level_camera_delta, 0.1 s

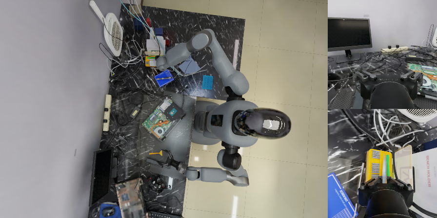R -76 1370 546, -22 86 46, 2 -47 88, 12. L -44 1290 -284, -88 27 40, 41 0 91, 102. Camera 1419, 0 100 7, 100 0 0

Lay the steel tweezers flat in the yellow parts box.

R499506500500500500493 L500500500500500500501
